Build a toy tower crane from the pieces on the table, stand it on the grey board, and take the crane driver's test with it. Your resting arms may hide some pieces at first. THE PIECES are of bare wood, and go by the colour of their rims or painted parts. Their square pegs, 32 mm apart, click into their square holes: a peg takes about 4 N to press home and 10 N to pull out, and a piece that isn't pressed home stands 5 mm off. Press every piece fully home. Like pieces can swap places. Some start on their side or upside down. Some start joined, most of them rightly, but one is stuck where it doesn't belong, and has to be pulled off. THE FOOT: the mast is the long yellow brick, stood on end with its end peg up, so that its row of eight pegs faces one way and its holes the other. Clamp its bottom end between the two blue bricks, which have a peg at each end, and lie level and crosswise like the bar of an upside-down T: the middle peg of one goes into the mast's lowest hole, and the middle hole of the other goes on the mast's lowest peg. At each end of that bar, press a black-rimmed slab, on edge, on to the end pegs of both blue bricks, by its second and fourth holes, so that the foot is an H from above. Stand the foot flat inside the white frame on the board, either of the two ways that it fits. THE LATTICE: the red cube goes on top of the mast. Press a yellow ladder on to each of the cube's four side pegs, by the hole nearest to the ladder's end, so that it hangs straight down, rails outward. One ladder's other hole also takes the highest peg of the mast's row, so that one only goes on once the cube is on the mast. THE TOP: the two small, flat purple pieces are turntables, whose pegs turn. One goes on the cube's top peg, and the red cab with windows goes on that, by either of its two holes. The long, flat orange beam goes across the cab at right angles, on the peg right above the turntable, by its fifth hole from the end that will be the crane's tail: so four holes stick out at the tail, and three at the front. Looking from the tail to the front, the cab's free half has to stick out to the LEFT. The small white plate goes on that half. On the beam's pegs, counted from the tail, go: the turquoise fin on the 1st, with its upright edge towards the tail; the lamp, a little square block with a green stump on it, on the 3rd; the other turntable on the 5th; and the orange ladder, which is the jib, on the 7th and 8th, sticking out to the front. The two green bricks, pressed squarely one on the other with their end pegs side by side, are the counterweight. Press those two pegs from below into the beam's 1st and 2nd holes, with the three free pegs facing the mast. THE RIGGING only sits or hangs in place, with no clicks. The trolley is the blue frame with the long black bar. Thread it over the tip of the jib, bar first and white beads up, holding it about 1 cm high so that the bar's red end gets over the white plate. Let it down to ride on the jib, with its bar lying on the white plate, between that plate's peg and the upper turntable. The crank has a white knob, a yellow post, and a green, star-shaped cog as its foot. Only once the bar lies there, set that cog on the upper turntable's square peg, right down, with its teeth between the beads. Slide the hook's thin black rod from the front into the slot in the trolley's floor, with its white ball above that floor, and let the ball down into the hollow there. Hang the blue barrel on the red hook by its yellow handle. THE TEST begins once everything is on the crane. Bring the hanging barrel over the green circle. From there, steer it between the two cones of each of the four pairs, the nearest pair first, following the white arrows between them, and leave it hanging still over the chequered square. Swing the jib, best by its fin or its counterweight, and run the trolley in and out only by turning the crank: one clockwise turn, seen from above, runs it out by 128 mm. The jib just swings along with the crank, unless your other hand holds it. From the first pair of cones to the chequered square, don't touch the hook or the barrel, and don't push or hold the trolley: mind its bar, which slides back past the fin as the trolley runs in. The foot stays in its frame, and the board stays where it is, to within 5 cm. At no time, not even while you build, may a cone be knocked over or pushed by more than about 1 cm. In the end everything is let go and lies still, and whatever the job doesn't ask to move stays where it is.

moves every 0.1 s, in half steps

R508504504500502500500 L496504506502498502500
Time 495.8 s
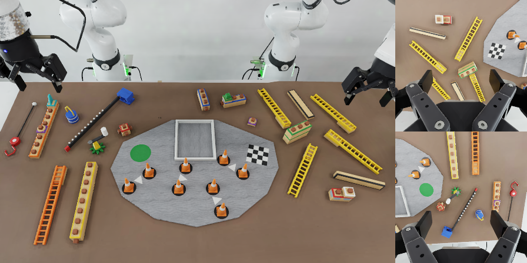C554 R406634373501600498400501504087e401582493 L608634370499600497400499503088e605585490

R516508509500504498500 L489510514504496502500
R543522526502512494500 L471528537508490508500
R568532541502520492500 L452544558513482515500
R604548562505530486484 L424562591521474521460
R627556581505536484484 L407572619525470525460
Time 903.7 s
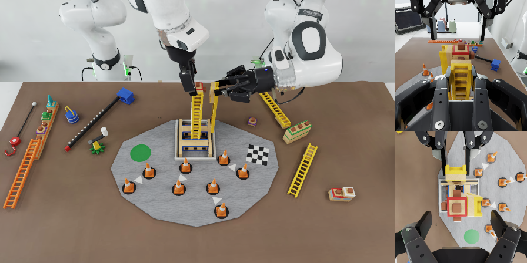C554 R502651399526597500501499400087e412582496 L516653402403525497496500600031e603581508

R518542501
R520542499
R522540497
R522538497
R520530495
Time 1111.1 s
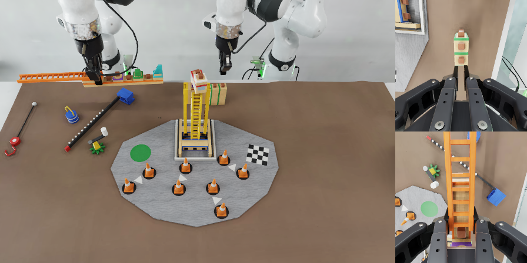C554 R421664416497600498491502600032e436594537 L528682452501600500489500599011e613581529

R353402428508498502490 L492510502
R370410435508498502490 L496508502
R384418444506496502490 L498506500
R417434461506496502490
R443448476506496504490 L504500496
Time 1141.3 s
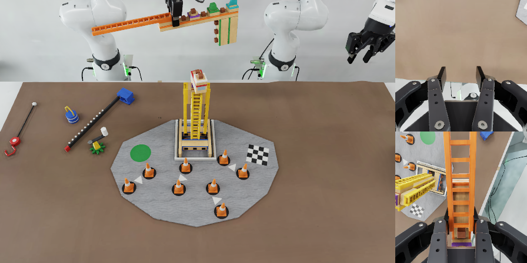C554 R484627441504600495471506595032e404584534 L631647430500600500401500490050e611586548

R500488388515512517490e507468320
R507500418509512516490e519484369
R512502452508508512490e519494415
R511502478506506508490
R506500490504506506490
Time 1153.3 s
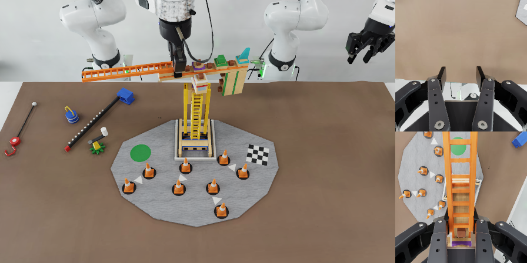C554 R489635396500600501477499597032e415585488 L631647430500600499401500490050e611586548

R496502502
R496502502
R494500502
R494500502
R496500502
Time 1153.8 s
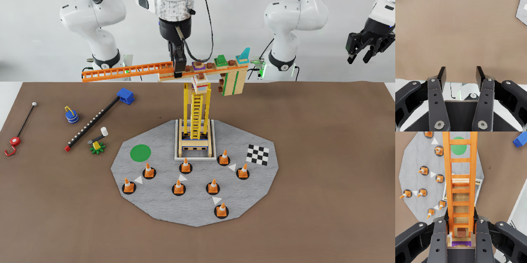C554 R489635396500600500477500597032e415584489 L631647430500600499401500490050e611586548

R496500502
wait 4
R498504500
R498508500498498500490
R498512500
R498514500500498496490
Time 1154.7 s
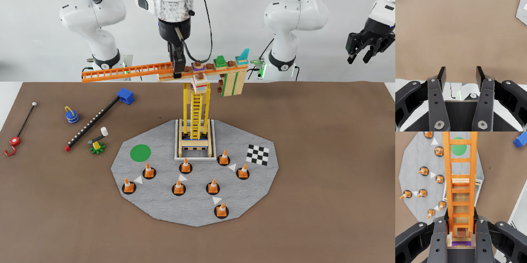C554 R489636396501600500477500597032e415584489 L631647430500600499401500490050e611586548

R498514500504498498490
R496512500506498500490
R498510498506498504490
R500510498504498508490
R500510500502496508490
R500510500498498508490
R500510500496498506490
R500512500494498504490
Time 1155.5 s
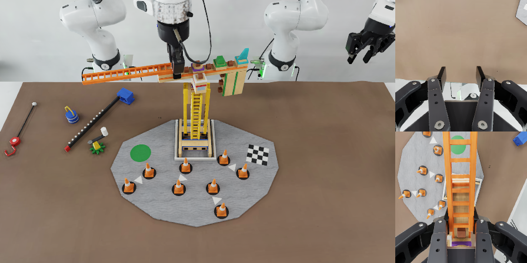C554 R488636396502600501477500597032e414584490 L631647430500600499401500490050e611586548

R500512500496498504490
R498512498498498502490
R500512498500498504490
R500512498502496506490
R500512498502496506490
R500512498502496506490
R500512498502498506490
R500512498502498506490
R500512498502498506490
R500510498502498506490
R500510498502498506490
R500510498502498506490
R500508498502498506490
R502504496502498506490
R502502496502498506490
R502500496502498506490
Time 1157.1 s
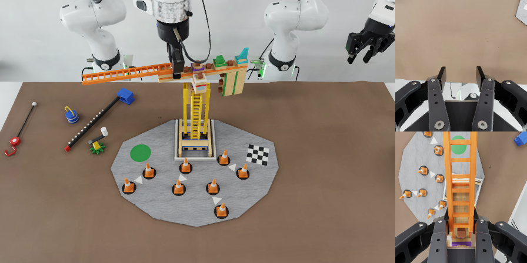C554 R488636397502600500477501597032e414584490 L631647430500600499401500490050e611586548

R502500496502498504534
R504500496502498504534
R504500496502498504534
R504498494500498504526
R506492494500498502514
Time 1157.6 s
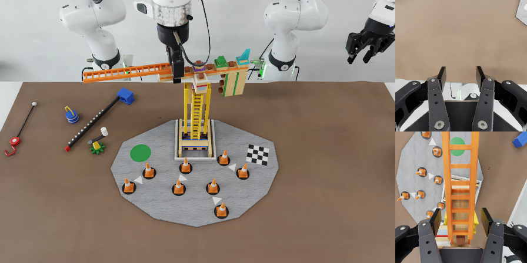C554 R487638396500600501477499597064e414584490 L631647430500600499401500490050e611586548

R508486496
R508486496
R506490496
R504496496
R502500498
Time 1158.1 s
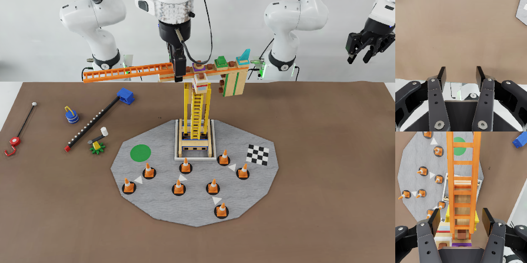C554 R488636396500600501476499597066e415584489 L631647430500600499401500490050e611586548

hold
hold
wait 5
R498494502
R498490502
R498472502
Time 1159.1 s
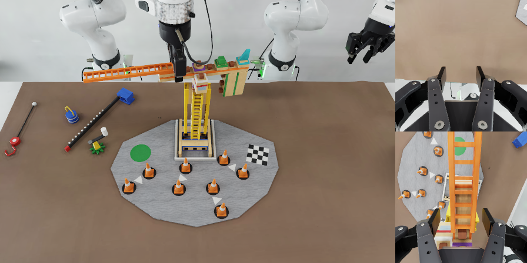C554 R488636396500600501476499597066e415585488 L631647430500600499401500490050e611586548

R498456500
R498430504
R498414506
R485422525500498500522
R474438543500496498522
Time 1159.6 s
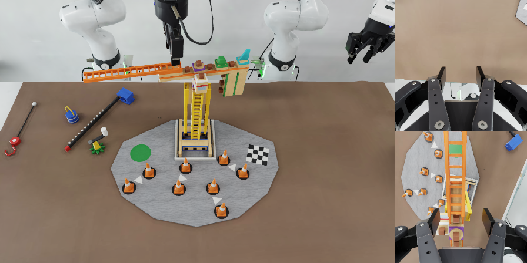C554 R486623399500600501476499597073e415584490 L631647430500600499401500490050e611586548

R449482578500494498520
R428514611502492498508
R402546644504492496500
R386566662502492494500
R378588657502490490500
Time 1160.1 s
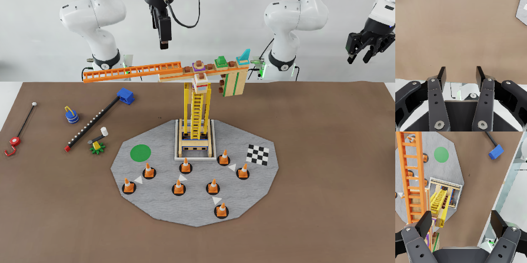C554 R475624417497600504470496595087e407581506 L631647430500600499401500490050e611586548

R376604653502488488500
R381628628505480484500
R390646604507472480500
R399668574509464476500
R406680556513458472500
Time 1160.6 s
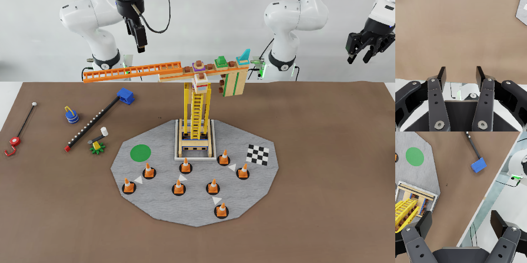C554 R453646435499600508453492588087e393583531 L631647430500600499401500490050e611586548

R412688547513454470500
R418688543515452469500
R424684541513452468500
R426680541511452466500
R434670542507456468500
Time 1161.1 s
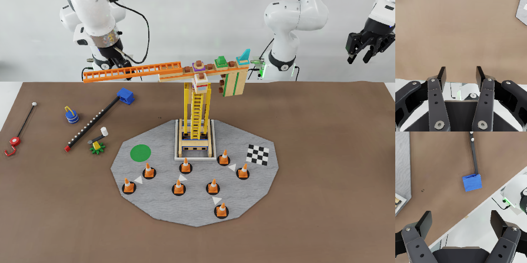C554 R436679439508597521426492567087e386585533 L631647430500600499401500490050e611586548

R440664542505460472500
R460642539503470478500
R477622533503478484500
R493588524500488490500
R501564516500494494500
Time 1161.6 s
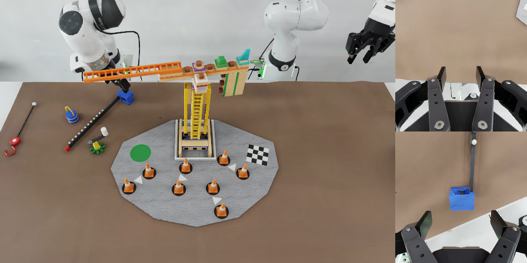C554 R429701445514596525415499553087e384584531 L631647430500600499401500490050e611586548

R504540510
R504526508
R502520506
R502518506
R502516506
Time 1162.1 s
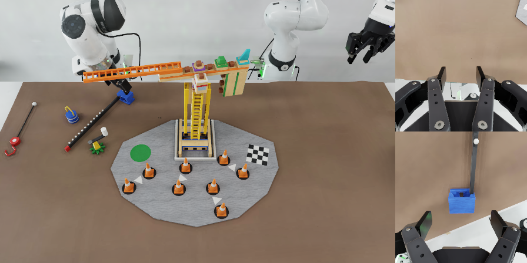C554 R429703445514596526414499552087e384584529 L631647430500600499401500490050e611586548

R502516506
R502516506
R502510506
R502504504
hold
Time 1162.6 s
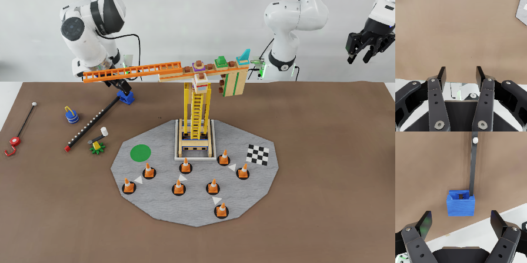C554 R429705446515595525415500552087e383584529 L631647430500600499401500490050e611586548

R504498500
R504496500
R504496500
R504496500
R504496500
R504496500
R504496500
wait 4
R502504502
R502510504
R504526508
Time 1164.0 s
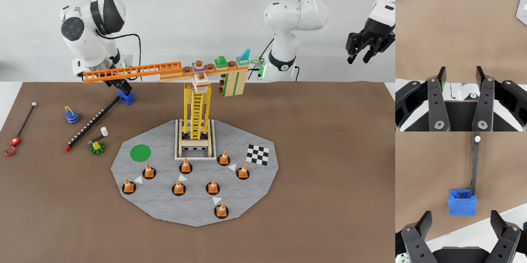C554 R430705446516595525415501552087e383584529 L631647430500600499401500490050e611586548

R505542514500500498500
R505550516
R503554518
R501552514
R502550512
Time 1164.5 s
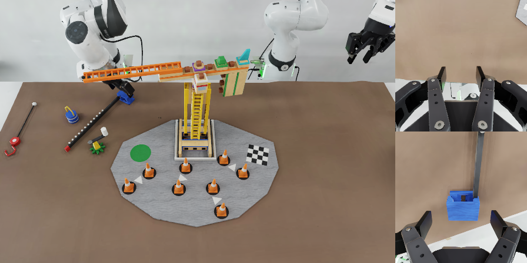C554 R431711448518595524415503552087e384584528 L631647430500600499401500490050e611586548

R500546508
R500544508
R498536506
R498530504
R496524502502500502477
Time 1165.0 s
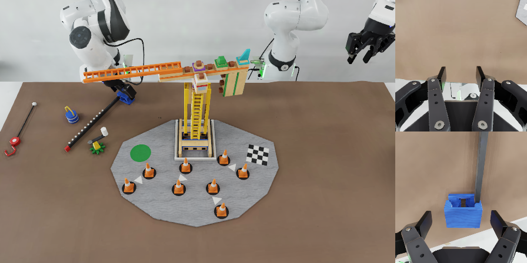C554 R432716449518595524415502552087e385583525 L631647430500600499401500490050e611586548

R496520502502500502477
R496518502502500502470
R496516504504500502486
R496516504504500502489
R496514502
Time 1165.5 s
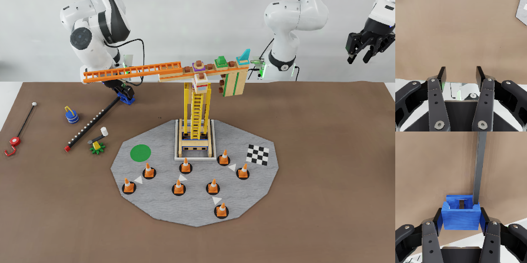C554 R432717449517595524415502553055e385583524 L631647430500600499401500490050e611586548

R496512500
R498506500
hold
hold
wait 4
R498500498500500500495
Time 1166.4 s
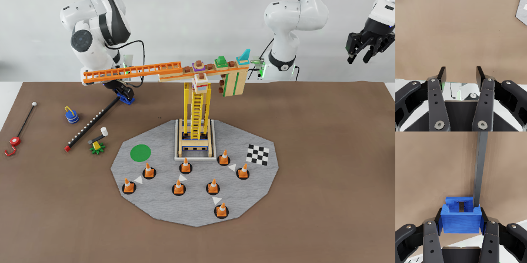C554 R432718449517595525415501553053e386582522 L631647430500600499401500490050e611586548

R498500498500500500495
R498500498500500500495
hold
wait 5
R498500498500500500460
hold
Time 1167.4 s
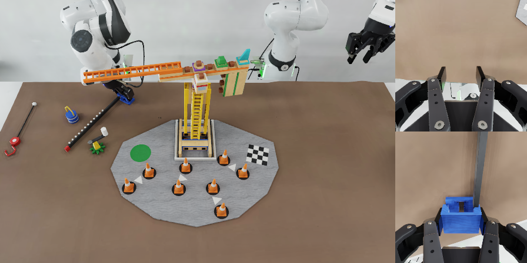C554 R432718449517595525415501553053e386582522 L631647430500600499401500490050e611586548

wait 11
R498496498
R498490498
R498472498
R498456498
R494428490496492498490
R489406482494484498490
R474388459486464495490
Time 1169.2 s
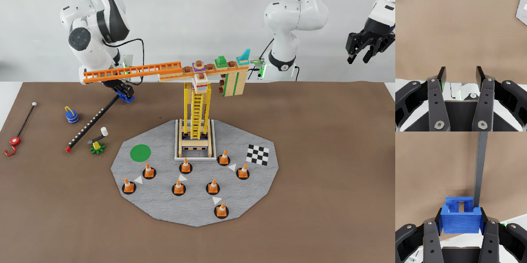C554 R432712447516595527412502548053e385582523 L631647430500600499401500490050e611586548

R458378440480448495490
R443376418474430495490
R436376405472418495490
R434378397474410497490
R434380395476406499490
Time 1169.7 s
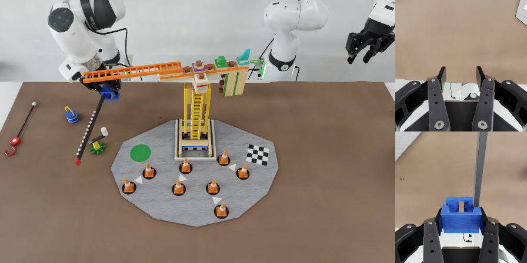C554 R423692430510598519401511500053e382583524 L631647430500600499401500490050e611586548

R436382391478402503490
R436386389482402505490
R436390385486402509490
R434390383488402512490
R433388381489402514490
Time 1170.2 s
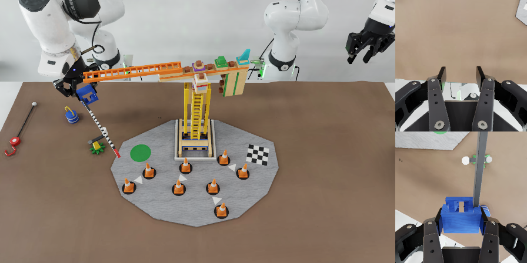C554 R412674408502600509422507437053e382583516 L631647430500600499401500490050e611586548

R433386381489402516490
R432384383491402518490
R432382385493404518490
R444372394497410520490
R456364402497416520490
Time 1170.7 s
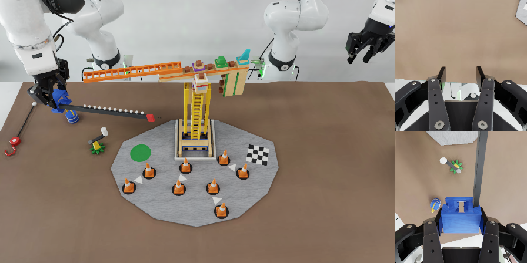C554 R403656386492600500477498403053e388581504 L631647430500600499401500490050e611586548

R485348419499428520490
R509334434501440520490
R534330455501454516490
R549334468502464512490
R556370488502476508490
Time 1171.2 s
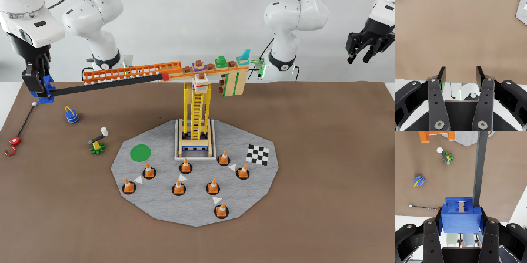C554 R409630374483598495516497401053e398582494 L631647430500600499401500490050e611586548

R554406504502484506490
R543452520502492504490
R535482533
R519494537
R507496538
